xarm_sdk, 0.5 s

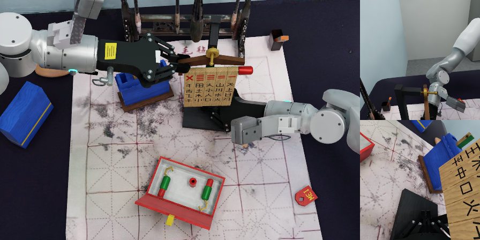R 546 -26 26, 38 83 -41, 76 -3 65, 0. L 521 24 241, -3 -97 -24, -100 3 1, 8. Camera 164 52 808, 41 -3 -91, -6 -100 0
right.set_servo_cartesian([545.6, -26.1, 26.4, 122.5, -39.9, 133.2])
right.set_gripper_position(0)
left.set_servo_cartesian([521.0, 24.0, 241.1, 178.1, -76.0, -89.9])
left.set_gripper_position(94)

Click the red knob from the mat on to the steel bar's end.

right.set_servo_cartesian([530.9, -58.1, 42.0, 124.4, -37.2, 135.1])
right.set_gripper_position(470)
left.set_servo_cartesian([521.4, 23.6, 241.2, 178.5, -75.6, -90.2])
left.set_gripper_position(309)
